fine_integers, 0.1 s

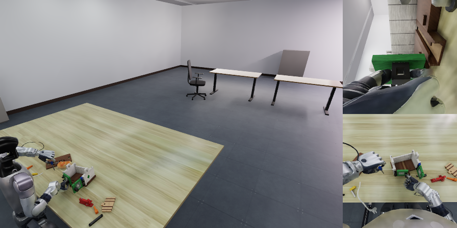R 255 -11 61, 85 52 -2, -3 1 -100, 24, tips -5 78 133, -2 115 132, -12 81 87, -26 81 86, -39 85 77. L 247 129 189, 10 -8 -99, 73 -67 13, 15, tips 4 82 131, 2 112 132, 12 82 88, 27 82 88, 40 85 79. Camera -206 -1270 1109, 76 50 -41, 55 -84 0
25540,-1137,6082,-14257,8232,-7714,2352,-462,7799,13316,-212,11492,13236,-1150,8074,8653,-2637,8135,8571,-3930,8487,7677,24681,12882,18917,27679,12254,834,1503,371,8209,13135,230,11186,13244,1170,8175,8795,2678,8198,8805,4013,8550,7933

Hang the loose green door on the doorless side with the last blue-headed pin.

25540,-1137,6082,-14257,8232,-7714,0,-452,7771,13328,-219,11453,13226,-1148,8075,8645,-2635,8135,8566,-3930,8487,7676,25887,10586,22005,27903,12085,980,0,354,8155,13162,233,11171,13238,1169,8175,8794,2680,8197,8814,4012,8550,7928
